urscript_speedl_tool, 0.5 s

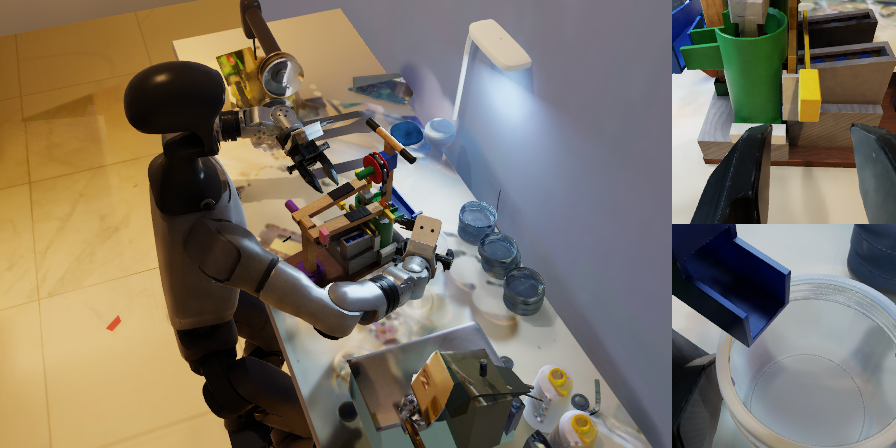R 181 979 813, 31 48 82, 94 0 -35, 73. L -16 929 934, 54 31 -78, -82 0 -57, 32. Camera 1028, 0 75 67, 100 0 0

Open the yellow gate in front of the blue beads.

speedl(in_tool([0.001, 0.001, -0.038, -0.01, 0.01, 0.00]), a=5) # right
rq_move(0) # right
speedl(in_tool([0.000, 0.000, 0.000, 0.00, 0.00, 0.00]), a=5) # left
rq_move(156) # left
